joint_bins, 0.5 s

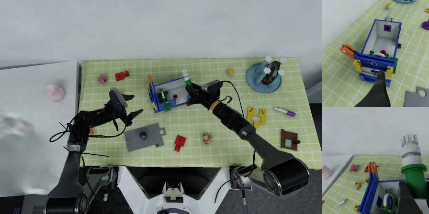R joints 22 81 -39 -43 -28 62, 354 -83 229, 72 63 -29, 48 -76 -44, 22. L joints 2 64 -46 -62 55 89, 270 144 252, 46 -70 -54, -85 -52 -5, 64. Camera -4 -1 999, 33 5 -94, 0 -100 -6

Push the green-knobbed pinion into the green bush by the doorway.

176 133 148 203 108 95 25 128 128 128 128 128 128 164
